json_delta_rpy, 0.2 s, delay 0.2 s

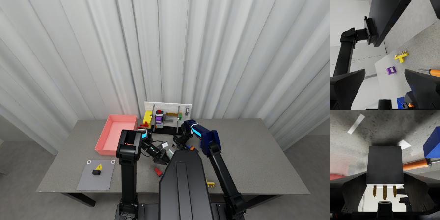R 390 6 55, -44 58 -68, -79 -61 -1, 54. L 230 67 202, -48 -78 -41, 25 32 -91, 72. Camera -105 74 996, 70 1 -72, -1 -100 -1

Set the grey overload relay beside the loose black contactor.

{"right": {"grip": 0.16}, "left": {"grip": 0.88}}
